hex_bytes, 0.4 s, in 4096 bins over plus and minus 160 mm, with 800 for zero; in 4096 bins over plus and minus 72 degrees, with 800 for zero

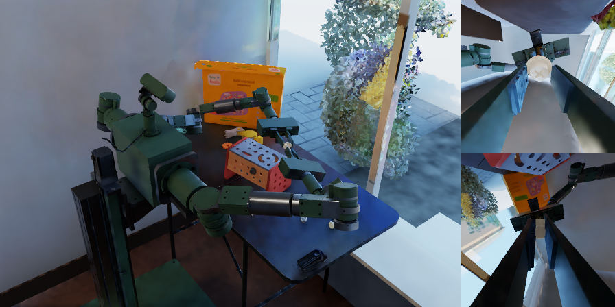R 222 1009 1485, -28 -2 96, -90 -33 -28, 12. L 214 993 1527, 22 1 -98, 97 8 22, 30. Camera 1287, 0 56 83, 100 0 0

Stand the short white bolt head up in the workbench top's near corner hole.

7838327B080080080057E7487F77A1800800800FFF
